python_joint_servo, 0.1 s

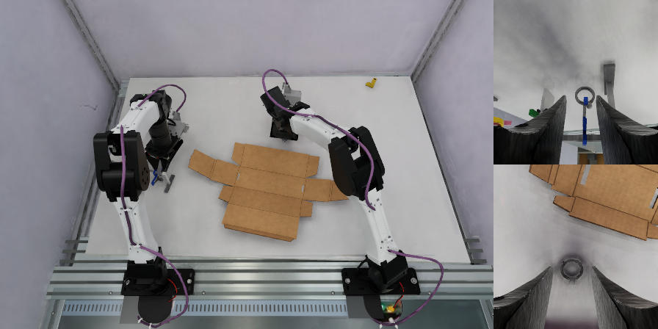R joints 31 133 107 -35 23 37, 482 -73 21, 57 -13 -81, -21 -98 1, 39. L joints 0 121 95 -70 -4 23, 345 332 45, -11 6 -99, -40 -92 -2, 30. Camera -167 21 946, 50 4 -87, 0 -100 -4
right.servo_j([0.541, 2.329, 1.860, -0.617, 0.406, 0.647])
right.gripper.move(0.039)
left.servo_j([0.000, 2.116, 1.659, -1.219, -0.075, 0.407])
left.gripper.move(0.030)

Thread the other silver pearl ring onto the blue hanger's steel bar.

right.gripper.move(0.040)
left.servo_j([-0.029, 2.225, 1.860, -1.342, -0.072, 0.372])
